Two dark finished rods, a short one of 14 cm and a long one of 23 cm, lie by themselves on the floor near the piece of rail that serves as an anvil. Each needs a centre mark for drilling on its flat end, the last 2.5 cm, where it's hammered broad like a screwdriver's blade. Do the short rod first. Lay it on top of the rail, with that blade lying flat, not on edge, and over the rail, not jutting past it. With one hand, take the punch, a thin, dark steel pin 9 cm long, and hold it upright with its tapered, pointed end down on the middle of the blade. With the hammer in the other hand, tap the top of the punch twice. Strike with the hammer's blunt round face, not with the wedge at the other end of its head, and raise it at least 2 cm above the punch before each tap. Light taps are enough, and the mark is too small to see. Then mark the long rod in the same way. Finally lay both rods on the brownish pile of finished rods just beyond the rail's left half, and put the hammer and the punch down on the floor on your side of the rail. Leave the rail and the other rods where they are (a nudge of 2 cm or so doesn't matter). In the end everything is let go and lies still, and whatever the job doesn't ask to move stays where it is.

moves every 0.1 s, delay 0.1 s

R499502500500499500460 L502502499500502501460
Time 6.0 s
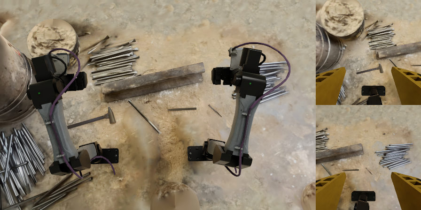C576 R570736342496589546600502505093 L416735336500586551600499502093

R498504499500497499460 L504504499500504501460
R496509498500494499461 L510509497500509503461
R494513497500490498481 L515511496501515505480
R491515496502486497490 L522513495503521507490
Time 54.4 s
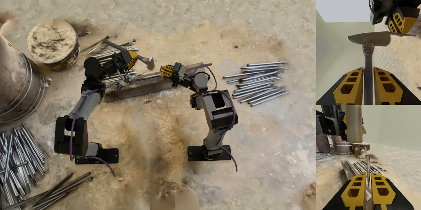C576 R504770360409497541541494591006 L480743365590502544497600502017

R495510502496497499496
R495510502496497499496
R495510502496497499496
R495508501496497499496
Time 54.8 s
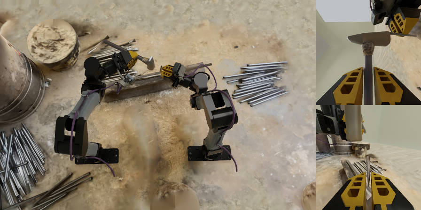C576 R504771361409497541541495591006 L480743365590502544497600502017

R496506501497497499495
R497504500497497499495
R498504500
R499503499
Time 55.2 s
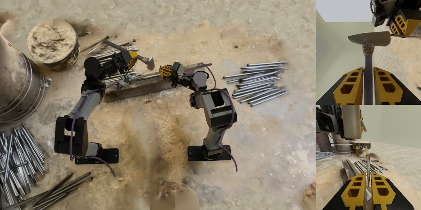C576 R503772361408499538538496592006 L480743365590502544497600502017

R500502500
hold
hold
hold
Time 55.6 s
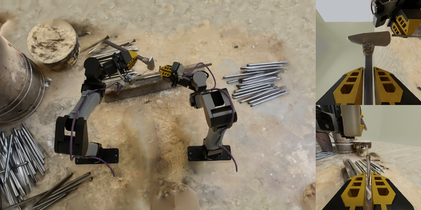C576 R503773361407500538538498593006 L480743365590502544497600502017

hold
R501501500
R501503499
R501506500499501500495
R501507500
R501506500499501500496
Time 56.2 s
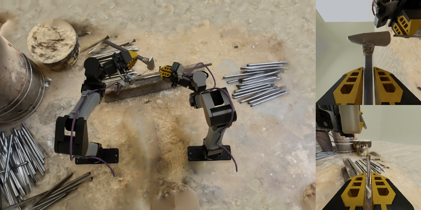C576 R503775361407501538538500593006 L480743365590502544497600502017

R501503500
hold
R501498499
R501498499
R501498499
R501498499
R501498499
R501498499
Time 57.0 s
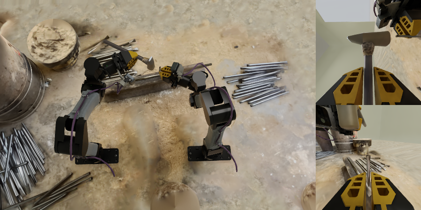C576 R503776361407501538538500593006 L480743365590502544497600502017

hold
hold
hold
hold
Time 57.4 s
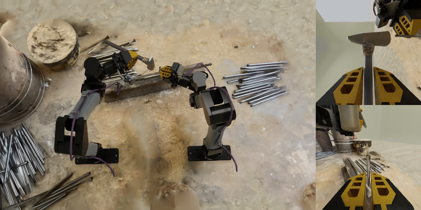C576 R503776361407501538538500593006 L480743365590502544497600502017

hold
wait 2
R500503501 L509500505
R500505501499500499495 L518499509
R500509501498500499495 L526499514
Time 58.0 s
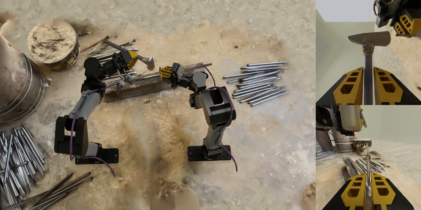C576 R503776361407501538538499593006 L481744365590502544497600501017

R500513502497500499496 L532496517
R500513502497500499496 L526493515
R500509501 L517491513502497499490
R500506501 L508495511502497500490
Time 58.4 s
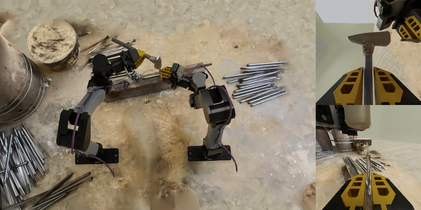C576 R503778361407501538538500593006 L489745367591503542497600500017

R500506501 L506498509502497500490
R500506501 L506508508
R500505501 L506516506503498499490
R500504501 L506525505503499499490
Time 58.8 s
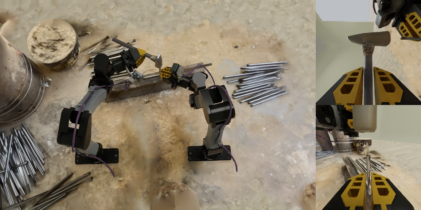C576 R503778361407501538538500593006 L489747369590503543497600499017

R500503501 L506532502503499499490
R500502501 L506535499
R500501501 L505534498
L505509498503500500490
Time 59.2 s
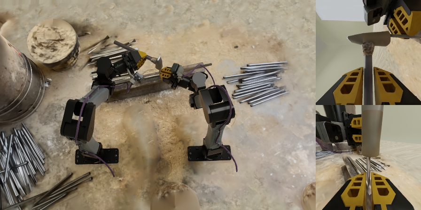C576 R503778361407501538538500593006 L489755370590500544499600502017

L505494497
L505480497497499502490
L505477497497499502490
L505463498
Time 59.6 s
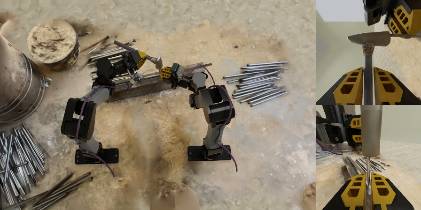C576 R503778361407501538538500593006 L489755370590502544498600499017

L505449499
L505455499505500500490
L505467497506500500490
L505492496505500500490
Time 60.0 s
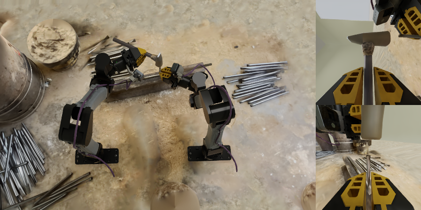C576 R503778361407502538538501593006 L489747371590503544498600498017

L505512497503500501490
L505523497504500501490
L505534497503500501490
L506541499
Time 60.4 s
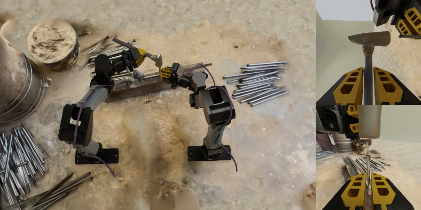C576 R503778361407502538538502593006 L489752370590503544497600499017

L506540499503500500490
L505511498505500501490
L505496496
L505487496498500503490
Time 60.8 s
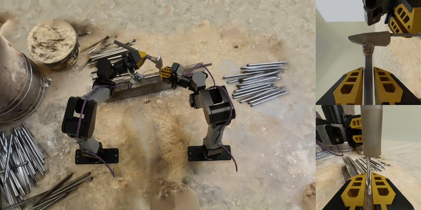C576 R503778361407502538538502593006 L489755371590499544500600503017

L501476494498500503490
L498467493
L497465494
R500498499502500500496 L494463492505500500490
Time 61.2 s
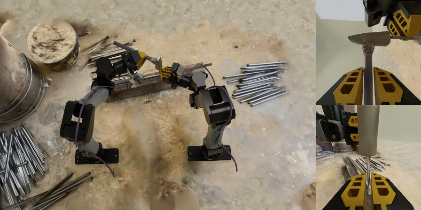C576 R503778361407502538538502593006 L488753369590504544497600496017

R500496499 L489466492506500500490
R501494499 L486470491505500500490
R501492499503500501496 L487473491505500500490
R500492499503500501496 L491476490505501500490
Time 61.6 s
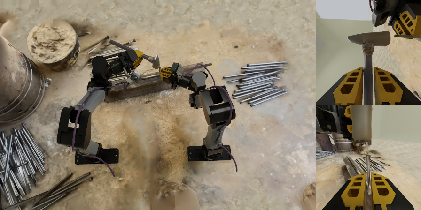C576 R503778361407503538538502593006 L484748369589503546497600498017

R501489499504500501496 L494481489504502501490
R501487498505500501496 L494485489503502501490
R501485498505500501496 L493488489503502501490
R501482498507500502496 L492489489503501501490
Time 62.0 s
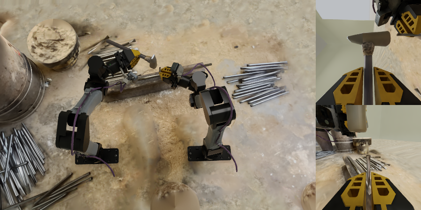C576 R503778361407503538538502593006 L482746368589503545497600498017

R501481498508500502496 L493490489503501501490
R501481498508500502496 L496491489
R501481499508500502496 L499493490
R501481499508500502496 L500495490
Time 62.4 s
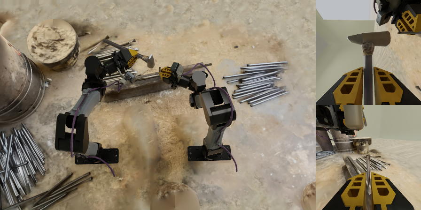C576 R503778361407504538538503593006 L480744367589502545497600500017

R501481499509500502496 L500496491
R501481499509500502496 L500496492
R501483499508500502496 L500495493
R500486499507500502496 L500496496
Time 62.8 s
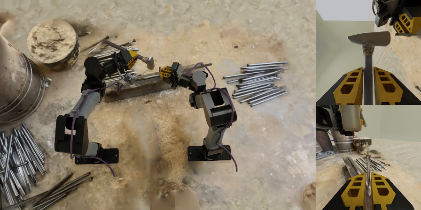C576 R503776361407503538538502593006 L480743365589502545497600501017

R500489499506500502496 L500499498
R500492499505500501496 L501502500
R501495499503500501495 L500503501
R500498499 L500503501
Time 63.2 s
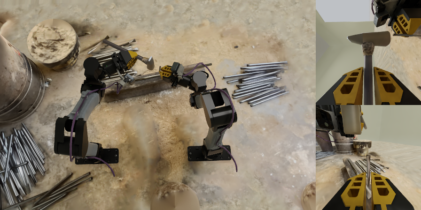C576 R503773361407500538538497593006 L480743365590502544497600502017

hold
R500502499
R500503500
R500503499
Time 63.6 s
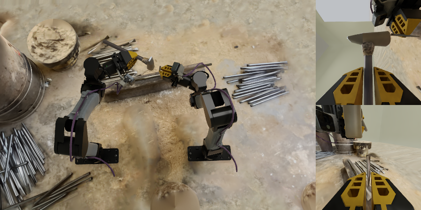C576 R503772360407499538538496593006 L480743364590503544497600501017

R500503499
R500503500
R500503500
R500503499
R500503499
R500500499500500500496 L500497501
R501496499 L500493501
R501487498504500500496 L500485500
R502478496506500500496 L500476499499500500490
R504478493507499496496 L501475494496499500490
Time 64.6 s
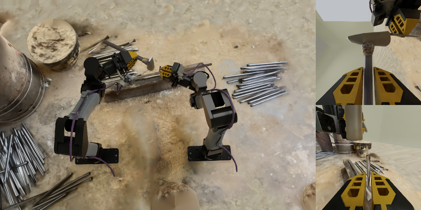C576 R503769360407497538538493592006 L480744364590505544496600498017

R507485491505499492496 L501472489495499500490
R512504489500499484495 L502485481490498501490
R516521488495499478495 L502500477485498501490
R518535486490498473496 L503516475480497502490
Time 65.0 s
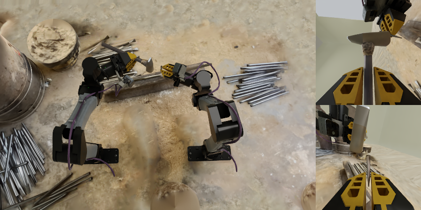C576 R506761357408502538537480591006 L479740360588509546495599490017

R517543484488497471496 L505532471476497502490
R517543483487497470496 L506543469471498503490
R518539482488496471496 L506545469470497503490
R520536481489497470496 L505542470471497502490
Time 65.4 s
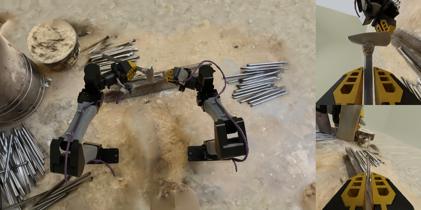C576 R511770353411529535530478593006 L480751352586522546492594468017

R523535481490498470496 L504538468472497502490
R524533480491499469495 L505537467473498501490
R525531480491499469496 L506536466473498501490
R525528480492499470496 L506537465472499501490
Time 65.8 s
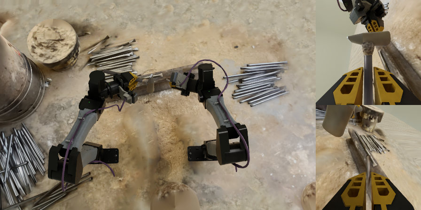C576 R517779348422554532522476595006 L479763344581537544492583445017

R524526480492498470496 L506537465471499500490
R524524479492497470496 L506537464471499500490
R523522478493497470496 L506538463471499500490
R518514483494498478496 L507526470478500499490
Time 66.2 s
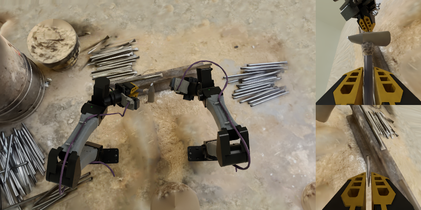C576 R523787344440575528515477596006 L479776336577551538492567426017

R519513483494498478496 L507525469478500499490
R520513484494498477496 L507526468476500498490
R515508487496498481496 L507519472480501497490
R517510486495498480496 L507525468477501498490
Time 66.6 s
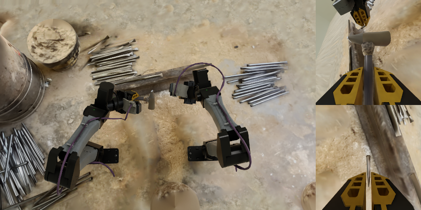C576 R527793339456587524509478597006 L479784330575559532494553415017

R519512485495499477495 L507529464475501499490
R516509487495499481496 L507524468478502498490
R518511486494499479496 L506530464474501499490
R522515484493499476496 L505534463471500500490
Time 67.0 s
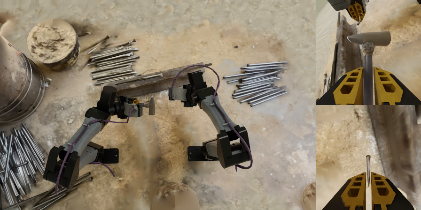C576 R531796337471593522504478597006 L479790325573564526497540409017

R521520483490498475496 L506539462469501501490
R521525483487499476496 L505543462467501502490
R519528485485500480496 L503540466469502503490
R515525489485500484496 L503535470471502503490
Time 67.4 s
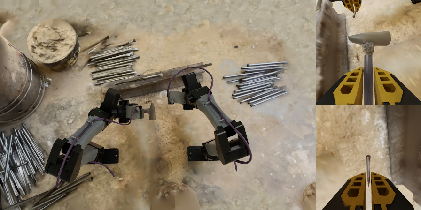C576 R534803334489598515498485599006 L479801319569571514499521402017

R510522492486500488496 L503530472474503502490
R507519494486500490495 L505525474475504501490
R506515493487500492495 L506518476478504500490
R505512493489500493496 L507512479480504499490
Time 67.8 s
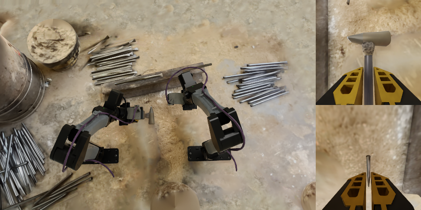C576 R536811333496600505497495600006 L478811316564577504499505400017

R505508492490500494496 L507509480483504498490
R505507492491500494496 L506510477482504499490
R505506490491500494495 L504510475483504499490
R505506489492500495496 L503509474484504499490
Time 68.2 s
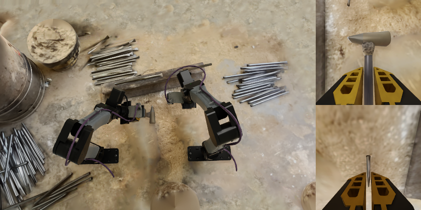C576 R536812334499600503497497600006 L479811318564576502500503400017

R505503488493500496530 L502507473485504499532
R505501488494500496530 L502505473487504499532
R505498489495500497520 L501504475489504499524
R505496488496500497500 L498505474489503501500
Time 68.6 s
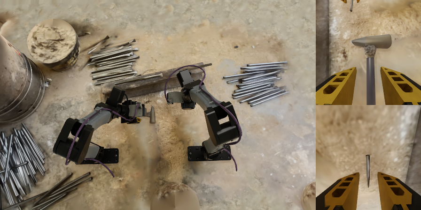C576 R536812335499600503497497600035 L480809320567574505499507400047

R505494488497500497500 L496506474489502502500
R505492488498500498500 L494508473488502503500
R506487487500500499500 L493505473490501503500
R506483487502500499500 L492502473493501502500
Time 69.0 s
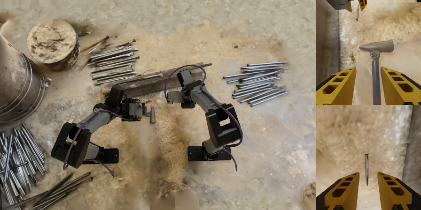C576 R535809335497600507497493600035 L482804322569571510500515401047

R507473484503500500500 L488494471495500502500
R509467481504500500500 L484493467494499503500
R513463471 L476492460490499506500
R516463462496500497500 L470496452484499509500
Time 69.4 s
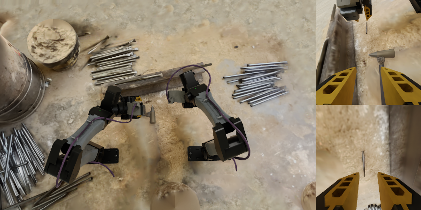C576 R535797335492597521498479598035 L482788324575562524502535406047

R515478465492500496500 L472513454478499510500
R512490472491500495500 L479525460476500511500
R509498481491500495500 L486534465475501510500
R507499486492500496500 L488534468477502509500
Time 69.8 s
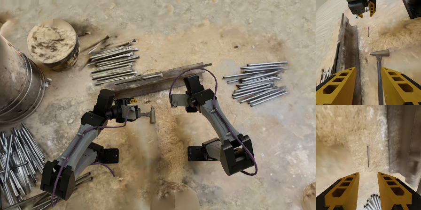C576 R538792329492598519498480598035 L478784320573563526504534406047

R505499489494500496500 L489531471479502509500
R505498490494500496500 L490530472479502508500
R504498492495500497500 L490527474481501507500
R503499494496500498500 L492520477484501506500
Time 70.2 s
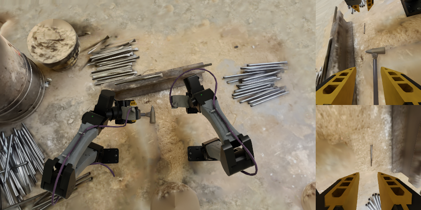C576 R538791328493598517497483599035 L477788317571567520502527404047

R502501495497500498500 L493514480488501504500
R502502496 L494512483489500504500
L496509487492500503500
L497506490493500502500
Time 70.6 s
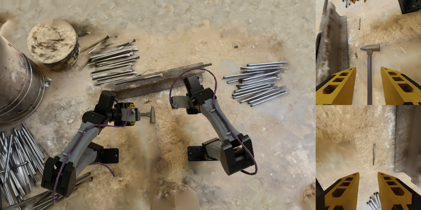C576 R539792326495599513497486599035 L475791314569571515501520402047

L498504493496500501500
L499502496
hold
hold
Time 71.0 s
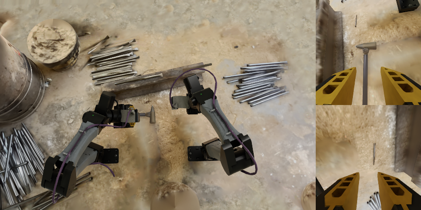C576 R539792326495599514497486599035 L475792312568572512500516401047

hold
hold
R501499506500500502500 L500498504500499501486
R502497510500499503500 L500496509500499503486
R505493523499496507500 L498492521498496508492
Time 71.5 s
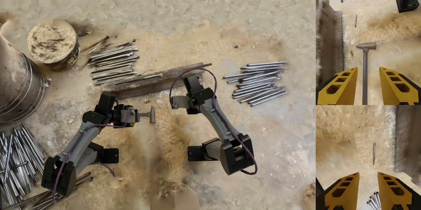C576 R539792327495599513497487599035 L475792312568572512500516401034

R509489534498493510500 L495489532498494513500
R505492526498493510500 L494493526498494512500
R502492523497489512500 L491496525497493515500
R501491523496487514500 L489498525495492517500
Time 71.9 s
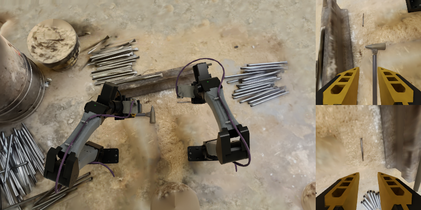C576 R544789337490599513497487599035 L475787322561578514503515401034

R502489529496488515500 L489497528495491519500
R503488531496488516500 L489494532496490520500
R502488528496486517500 L488495531495490521500
R501489524495487517500 L488497528494491520500
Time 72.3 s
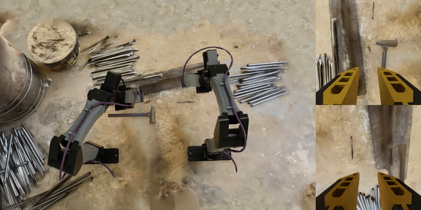C576 R547785351479597510491488599035 L473783333547587516509513401034

R502489524495487517500 L487497528494490521500
R501488522494488517500 L487497525494490521500
R500488521494488517500 L487497523494491520500
R498492509494491515500 L488501513495493516500
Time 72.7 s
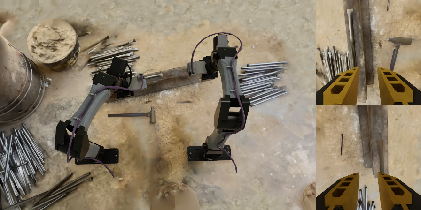C576 R551782364468595506483488598035 L471779345532593516515512402034

R496494502494492514500 L488503509495494515500
R496494499493493513500 L490503507495495514500
R497493504494494512500 L492501510496495513500
R498495503495495512500 L493501509496496512500
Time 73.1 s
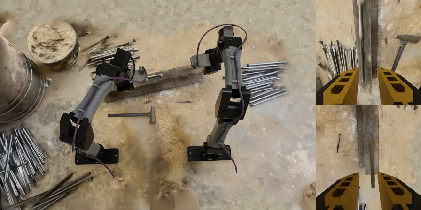C576 R552780370462592502478488597035 L469778350522596515519511402034

R497496499494496511500 L493502506496497511500
R497496497494497510500 L494503504496497510500
R496496498495497510500 L494504503497497510500
R497497497495497510500 L495504503497497510500
